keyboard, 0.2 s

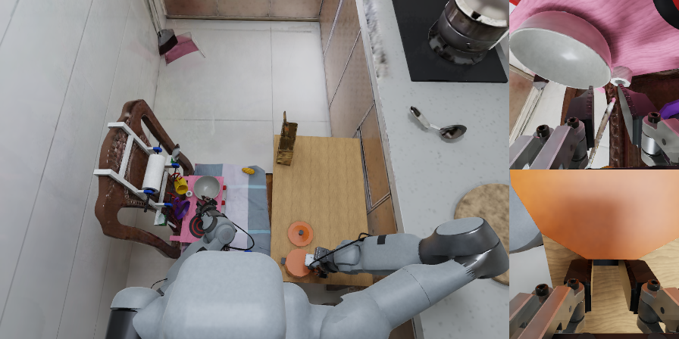R 237 1294 164, -17 99 4, 19 -1 98, 24. L -213 1254 427, -38 68 63, -65 29 -71, 20. Camera 1420, 1 91 41, 100 -1 0

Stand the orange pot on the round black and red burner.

R> r4 x24
